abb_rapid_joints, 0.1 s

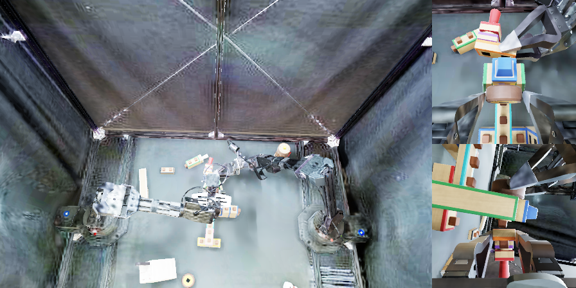R joints -45 29 25 -68 -71 114, 193 -4 119, -30 95 -7, -16 2 99, 31. L joints -2 23 -3 41 74 -105, 115 10 122, 64 -3 -77, -4 -100 2, 50. Camera -220 6 1246, 44 0 -90, 3 -100 2
T_ROB_R: MoveAbsJ [-44.9,28.7,25.0,-68.4,-71.4,114.4], vmax, fine, tool0;
T_ROB_R: g_MoveTo 30.7;
T_ROB_L: MoveAbsJ [-1.7,23.0,-2.6,41.3,73.8,-104.8], vmax, fine, tool0;
T_ROB_L: g_MoveTo 50.4;

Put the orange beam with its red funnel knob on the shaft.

T_ROB_R: MoveAbsJ [-44.1,28.2,25.5,-68.6,-71.3,114.3], vmax, fine, tool0;
T_ROB_R: g_MoveTo 0.0;
T_ROB_L: g_MoveTo 10.1;
